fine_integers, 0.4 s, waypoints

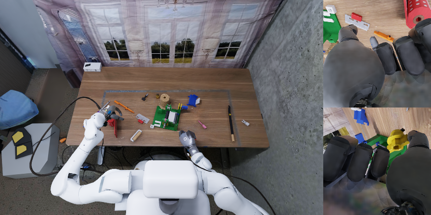R 351 -142 100, 53 -32 -78, -84 -34 -43, 45, tips -70 -134 235, -67 -190 235, -26 -135 139, -12 -144 129, 5 -151 122. L 449 292 181, -17 -40 -90, 82 45 -36, 32, tips -69 148 218, -70 190 219, -32 147 125, -13 153 117, 9 153 118. Camera -107 31 1335, 48 0 -88, 1 -100 1
35065,-14229,10023,-23077,17569,-10119,4530,-6954,-13373,23477,-6727,-19015,23518,-2596,-13485,13878,-1177,-14357,12870,541,-15088,12244,44865,29184,18121,14665,26355,-6947,3193,-6921,14798,21842,-6955,18963,21861,-3159,14686,12484,-1300,15334,11692,873,15271,11842

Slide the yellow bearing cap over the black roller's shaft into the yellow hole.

34695,-6067,8908,-25458,11411,-15038,0,-6954,-13371,23478,-6721,-19002,23517,-2596,-13485,13878,-1179,-14360,12867,541,-15088,12244,44876,29200,18123,14644,26354,-6945,3122,-6927,14793,21843,-6962,18980,21863,-3159,14688,12482,-1300,15334,11692,873,15271,11842
